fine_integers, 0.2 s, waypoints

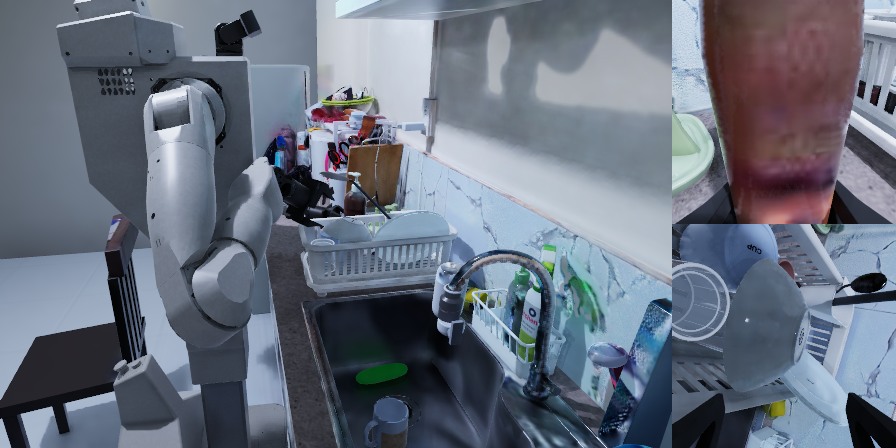R 311 -63 449, 69 43 -58, 50 29 81, 74. L 443 272 296, 89 -44 -12, -44 -90 0, 47. Camera 168 -1190 826, 14 93 -34, 99 -15 0
31150,-6334,44852,12109,21413,11149,7351,44266,27189,29569,20898,-4942,18585,4740

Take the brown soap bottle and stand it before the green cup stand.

30755,-6273,44452,12302,21445,11120,7326,44266,27189,28569,20859,-4924,18489,498
